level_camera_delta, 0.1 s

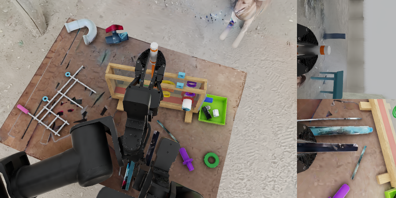R -3 790 118, -6 89 45, 93 22 -31, 19. L 13 545 354, 20 2 98, 98 0 -20, 18. Camera 845, 0 92 39, 100 0 0

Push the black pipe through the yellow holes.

R511485514506499515481 L500524499500500501482
